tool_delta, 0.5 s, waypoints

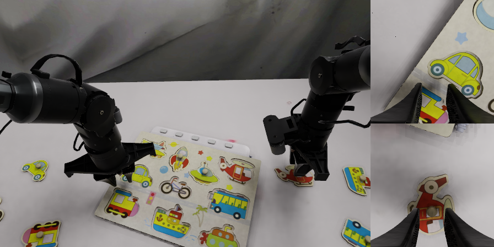R 231 443 343, 0 100 -1, 5 1 100, 26. L -144 430 313, 4 99 13, 97 -7 23, 25. Camera 477, -2 67 74, 100 3 0

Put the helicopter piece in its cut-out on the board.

R498501511501500498501 L499499514499500497501
